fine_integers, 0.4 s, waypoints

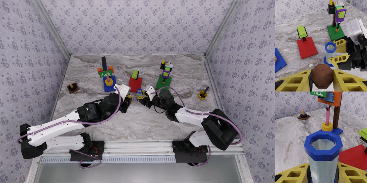R 271 -12 163, 52 81 -25, 84 -54 0, 27. L 206 56 275, 75 -44 -49, -51 -86 -1, 24. Camera -169 -1 957, 50 0 -86, 0 -100 -1
27122,-1239,16271,-18480,-10090,-14331,2677,20558,5582,27479,24138,-6735,14182,2418

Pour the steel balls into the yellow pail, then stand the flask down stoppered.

27113,-1244,16355,-18460,-10085,-14353,1477,19915,2610,27293,23453,-6803,14437,1264
